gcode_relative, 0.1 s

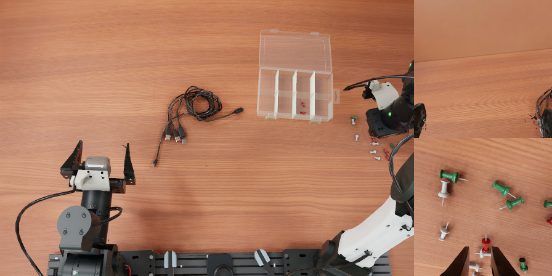R 316 -402 39, -2 0 -100, 20 -98 -1, 18. L 244 240 173, 100 -3 -9, -4 -99 -13, 93. Camera 43 19 881, 30 1 -96, -1 -100 -1

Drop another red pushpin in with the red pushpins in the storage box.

T1 G91 G1 X0.0 Y0.0 Z0.0 A0.0 B0.0 C0.0 S17.3
